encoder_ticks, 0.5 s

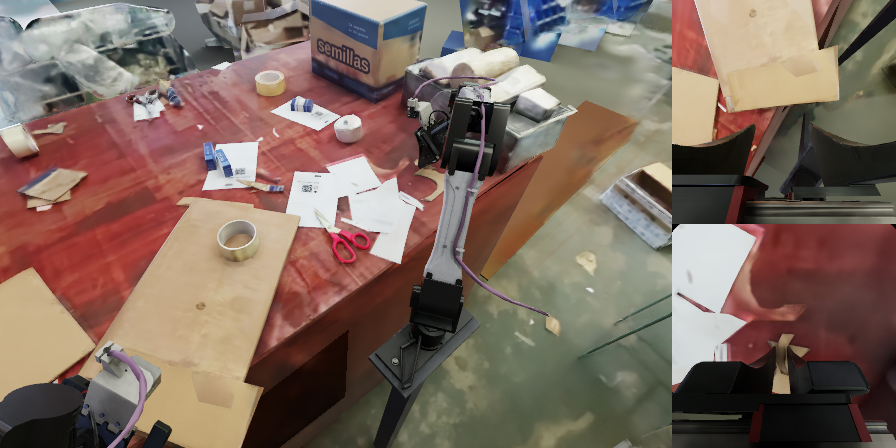R joints -56 138 119 -58 -37 -64, 348 -701 38, 60 20 -78, 24 -97 -7, 17. L joints -61 49 45 -48 -9 9, 132 158 145, 43 -46 -77, -87 -44 -22, 87. Camera -132 6 697, 51 -42 -75, -63 -77 0
1416,3620,3399,1389,1624,1324,17,1351,2600,2557,1503,1946,2153,87

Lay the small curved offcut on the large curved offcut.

1363,3561,3301,1461,1611,1319,0,1351,2600,2557,1503,1946,2153,87
